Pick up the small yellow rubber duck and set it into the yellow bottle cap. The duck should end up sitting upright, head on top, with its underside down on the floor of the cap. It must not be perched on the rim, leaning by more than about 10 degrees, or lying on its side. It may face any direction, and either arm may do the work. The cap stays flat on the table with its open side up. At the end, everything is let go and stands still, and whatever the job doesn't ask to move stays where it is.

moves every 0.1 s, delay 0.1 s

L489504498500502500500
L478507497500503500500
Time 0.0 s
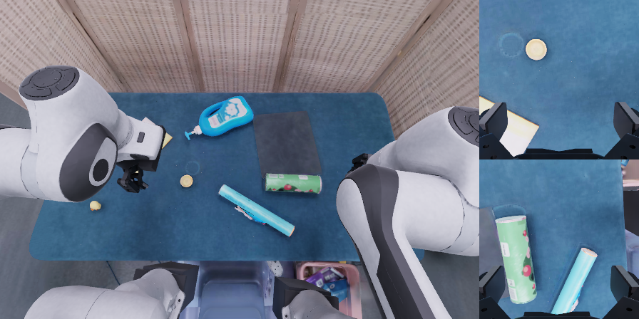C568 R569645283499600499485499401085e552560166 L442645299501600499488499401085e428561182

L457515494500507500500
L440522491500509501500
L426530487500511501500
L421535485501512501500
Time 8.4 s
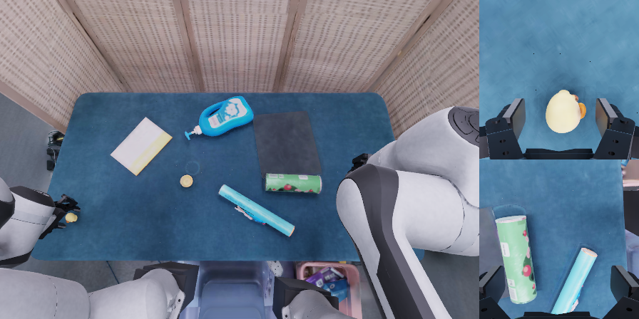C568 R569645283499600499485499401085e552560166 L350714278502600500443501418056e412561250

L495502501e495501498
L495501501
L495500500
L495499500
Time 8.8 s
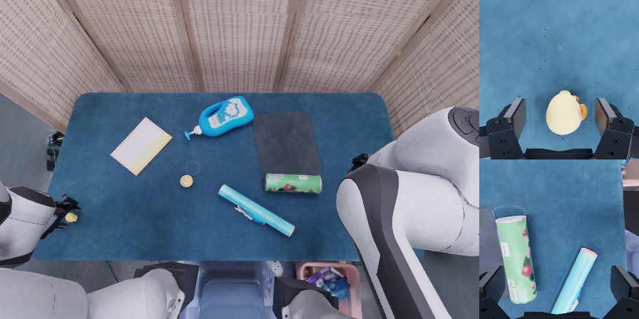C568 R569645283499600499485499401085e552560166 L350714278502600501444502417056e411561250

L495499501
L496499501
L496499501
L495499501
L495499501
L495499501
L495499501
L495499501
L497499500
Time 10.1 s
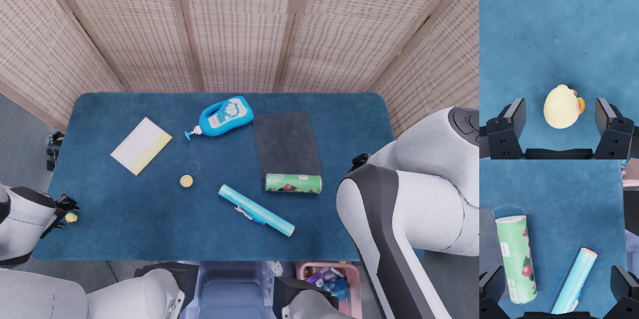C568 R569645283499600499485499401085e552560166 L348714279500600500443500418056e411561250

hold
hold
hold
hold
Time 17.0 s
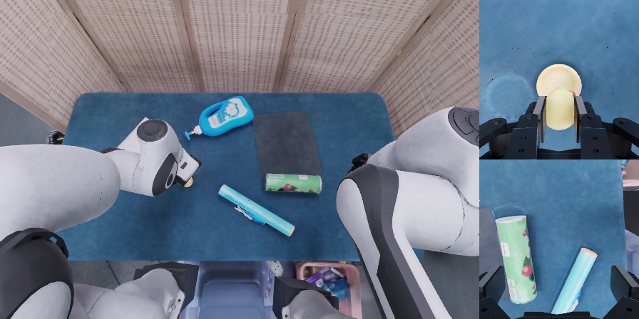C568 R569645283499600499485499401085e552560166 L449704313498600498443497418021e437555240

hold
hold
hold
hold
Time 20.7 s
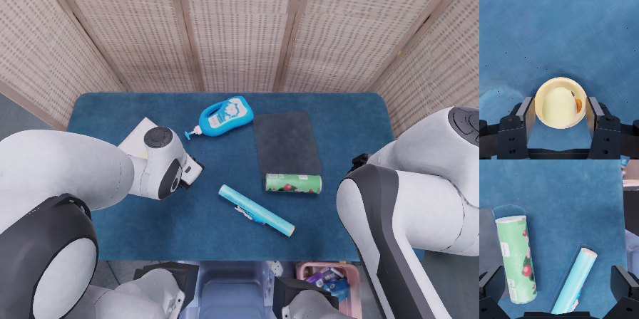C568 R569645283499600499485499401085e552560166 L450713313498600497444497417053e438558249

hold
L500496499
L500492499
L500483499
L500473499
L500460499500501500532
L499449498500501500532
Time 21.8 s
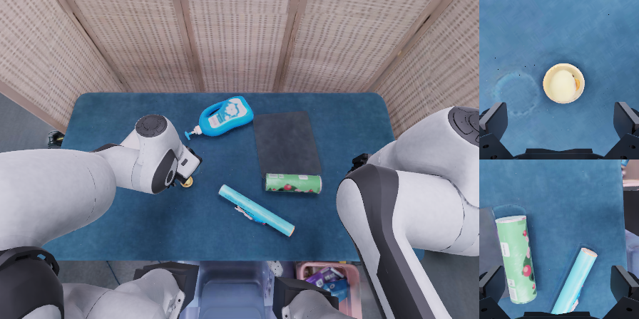C568 R569645283499600499485499401085e552560166 L450697314498600498444498417085e436554235

L500482493
L500490493
L500494492
L500495492
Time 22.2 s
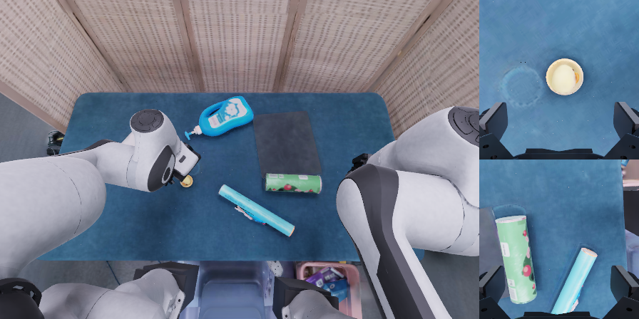C568 R569645283499600499485499401085e552560166 L450694315498600499444498417085e435553230

L500495492
L500495493
L500495493
L500494494
L500494494
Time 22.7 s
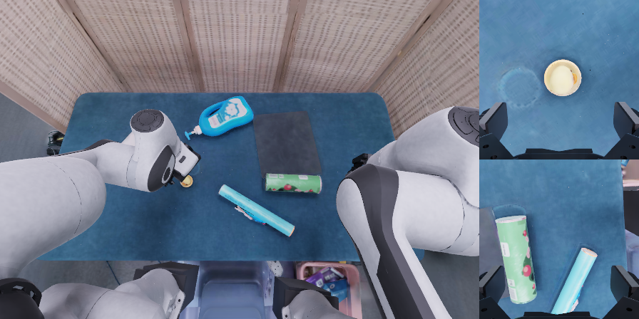C568 R569645283499600499485499401085e552560166 L450694314498600498444497417085e435553230

L500494495
L500494495
L500494495
L500494495
L500494495
L501495496
L501496496
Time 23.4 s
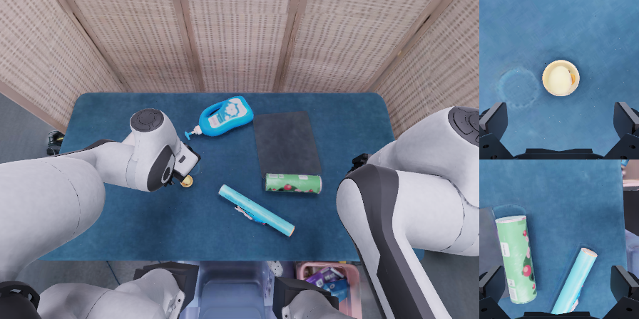C568 R569645283499600499485499401085e552560166 L450693314498600498444497417085e435553229

L500498497
L500500497
L500501497
L500501497
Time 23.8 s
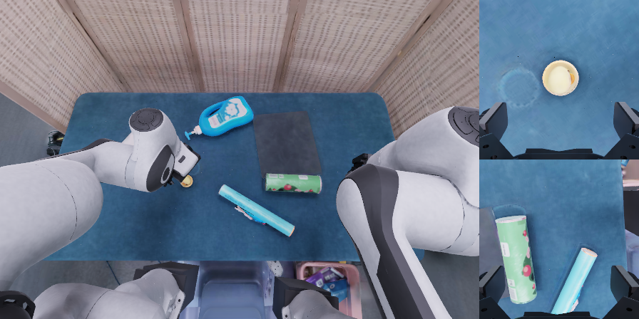C568 R569645283499600499485499401085e552560166 L450692313498600498444497417085e435552228

L500501498
L500501498
L500501498
L500501498
L500501498
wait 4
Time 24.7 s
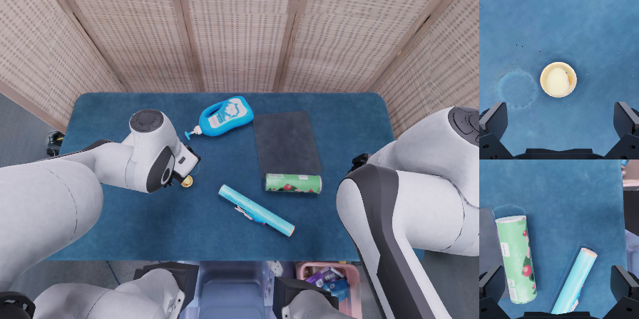C568 R569645283499600499485499401085e552560166 L450692313498600498443497418085e435552228

hold
hold
hold
hold
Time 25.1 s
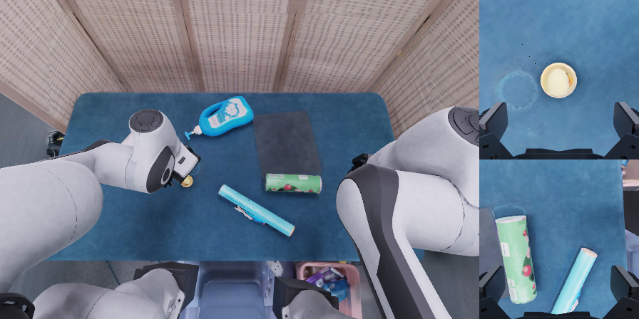C568 R569645283499600499485499401085e552560166 L450692313498600498443497418085e435552228

hold
hold
hold
hold
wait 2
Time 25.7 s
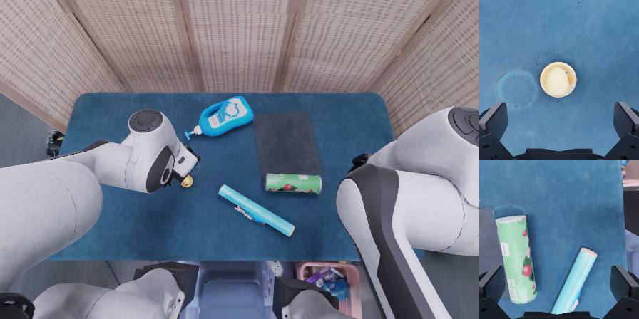C568 R569645283499600499485499401085e552560166 L450692313498600498443497418085e435552228

hold
hold
hold
hold
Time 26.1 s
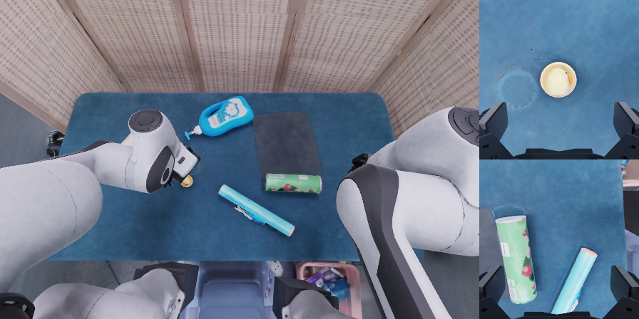C568 R569645283499600499485499401085e552560166 L450692313498600498443497418085e435552228

done
